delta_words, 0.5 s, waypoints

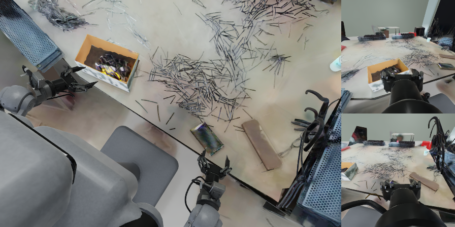R 187 925 49, 27 61 75, 94 2 -35, 88. L -348 908 382, 63 56 55, 67 -2 -74, 88. Camera 1155, 0 97 22, 100 0 0

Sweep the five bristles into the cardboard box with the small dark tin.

R right 52 down 162 away 109 tipnear 17 cw 28 tipleft 11
